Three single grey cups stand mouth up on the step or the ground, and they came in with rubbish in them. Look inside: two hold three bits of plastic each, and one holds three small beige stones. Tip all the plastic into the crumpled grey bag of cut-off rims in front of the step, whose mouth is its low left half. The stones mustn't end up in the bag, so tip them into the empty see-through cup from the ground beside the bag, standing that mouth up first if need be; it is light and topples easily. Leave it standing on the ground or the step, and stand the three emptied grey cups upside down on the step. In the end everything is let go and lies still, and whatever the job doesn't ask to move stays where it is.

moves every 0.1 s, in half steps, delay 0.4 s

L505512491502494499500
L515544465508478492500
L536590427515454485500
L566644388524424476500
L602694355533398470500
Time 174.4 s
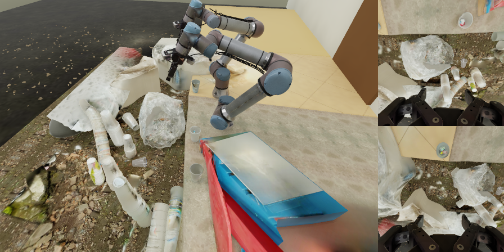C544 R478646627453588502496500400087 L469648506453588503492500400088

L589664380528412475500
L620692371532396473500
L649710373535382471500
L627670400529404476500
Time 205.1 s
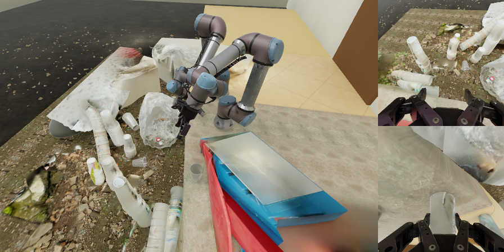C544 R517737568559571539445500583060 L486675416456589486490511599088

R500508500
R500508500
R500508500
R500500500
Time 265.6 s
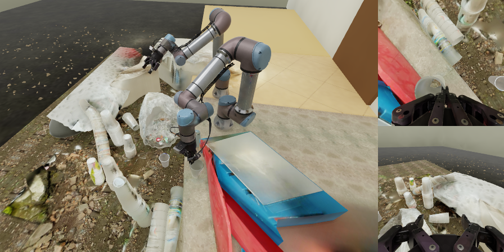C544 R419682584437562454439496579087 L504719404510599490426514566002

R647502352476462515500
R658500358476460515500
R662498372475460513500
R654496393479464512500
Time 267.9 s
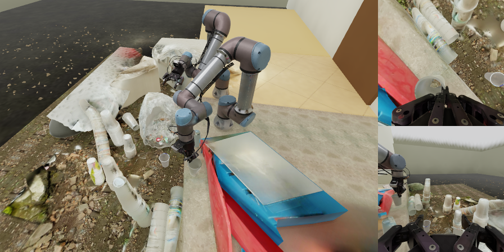C544 R465683534457534416411500546087 L500719408510599495431510572002

L393448720564570507498
L391424762576578508498
L424438695557558505498
L423414737569564509498
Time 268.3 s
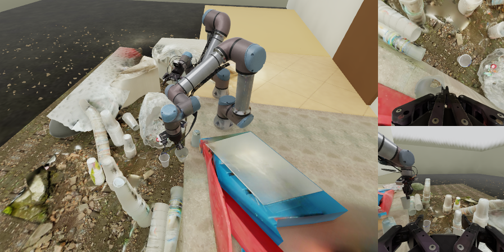C544 R465683534457534416411500546087 L484716431511598518456489589002

L426390769578568509498
L442406720565554509498
L444388741571554508498
L453380739571550508498
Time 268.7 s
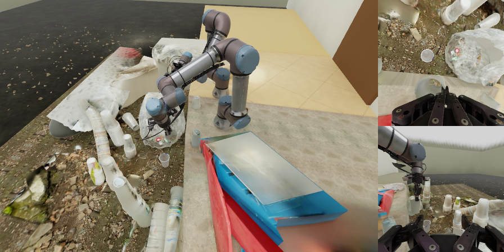C544 R465683534457534416411500546087 L471709460517590541485461591002

L465404688555538506498
L470402684553534507498
L476410659546528506498
L480426629537522505498
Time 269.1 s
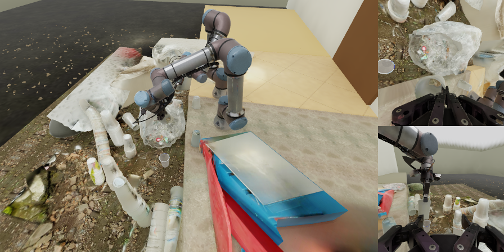C544 R465683534457534416411500546087 L463697489527575560508436577002

L488448591528514503498
L492468556517508504498
L495484528509504500498
L498492514
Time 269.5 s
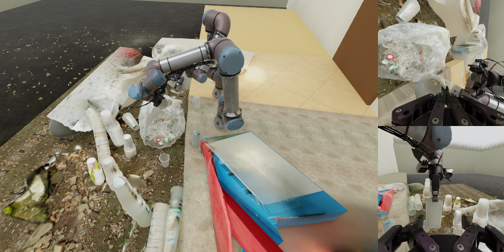C544 R465683534457534416411500546087 L460685511535561571521421558002

L499496507
hold
hold
hold
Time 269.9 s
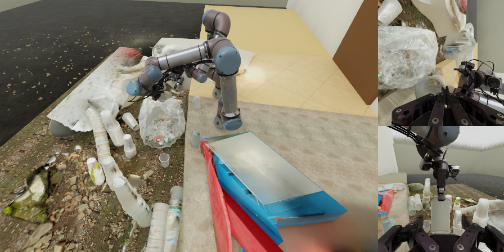C544 R465683534457534416411500546087 L459680520538555575524416549002

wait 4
R488520477
R468560433
R460580410
R467572420
R478552444
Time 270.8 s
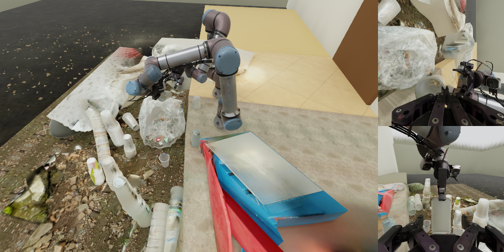C544 R465683534457534416411500546087 L458679521538554575524416549002

R488530468
R495514483
R499506492
R498502496
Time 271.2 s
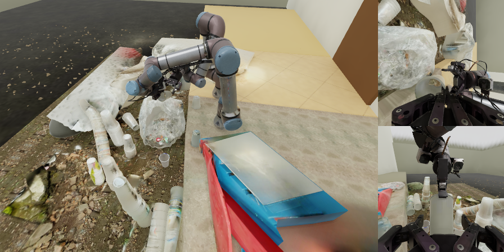C544 R461690526457535417411500546087 L458679521538554575524416549002

hold
hold
R499500498500498500460
R499498498500500500460
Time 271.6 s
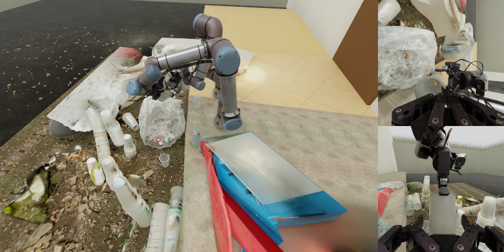C544 R460693523457535417411500546087 L458679521538554575524416549002

R499500498500500500460
hold
R500500500500500500460
R502500499500500500460
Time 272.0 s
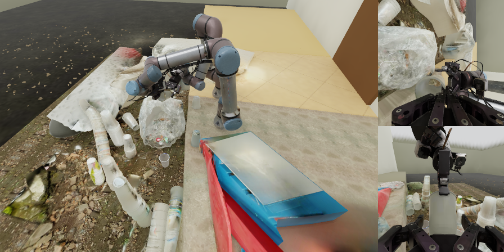C544 R460693523457534416411500545087 L458679521538554575524416549002

R500500500500500500460
R500500500500500500460
L500500500500500500522
L499500498500500500522
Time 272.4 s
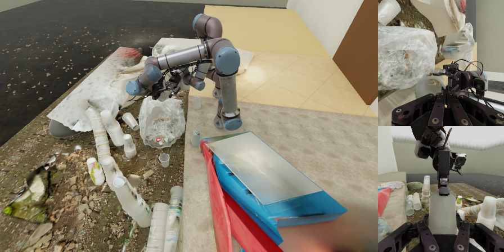C544 R460693523457534416411500546063 L458679521538554575524416549002

L499500498500500500522
L499500498500500500522
L488478479501500502510
L478458460
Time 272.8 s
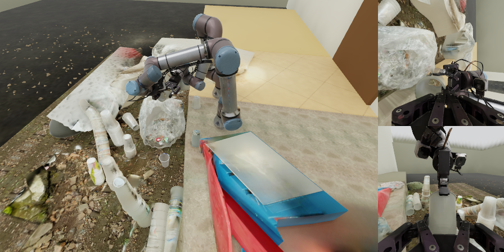C544 R460693523457534416411500546063 L458679521538554575524416549002

L475412454500500500540
L476374456500500500540
L480344461500500500540
L483326466500500500540
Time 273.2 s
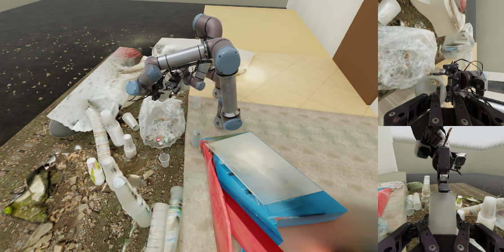C544 R460693523457534416411500546063 L458679520538554575524416549024

L490362476500500500540
L493404484500500500535
L496446491500500500524
L498474496500500500524
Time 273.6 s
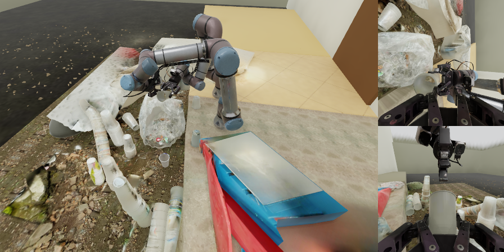C544 R460693523457534416411500546063 L455665515538554575524416549046

L499488498500500500512
L499496498
hold
hold
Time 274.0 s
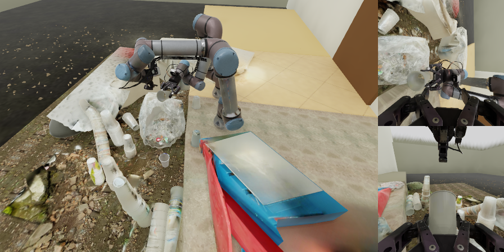C544 R460693523457534416411500546063 L454652512538554575524416549081

hold
L502504484498500501500
L512512438493494499500
L532522370486486498500
L564534293479476496500
L607544221473466492500
L596538266477472493500
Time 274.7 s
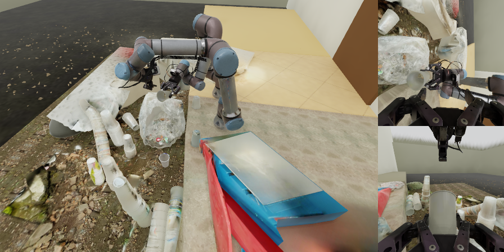C544 R460693523457534416411500546063 L454651511538555575524416549088

L638542234474466490500
L612530307481474491500
L660534272476468486500
L629526332483476490500
